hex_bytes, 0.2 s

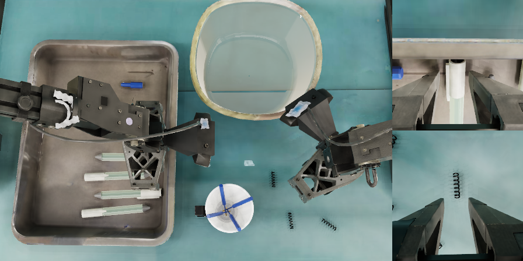R 227 763 125, 0 100 0, 83 0 56, 23. L -84 794 166, 2 100 0, -2 0 -100, 26. Camera 812, 0 97 26, 100 0 0

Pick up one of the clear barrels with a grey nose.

800800800800800800AC680E7F18058008147F59F8
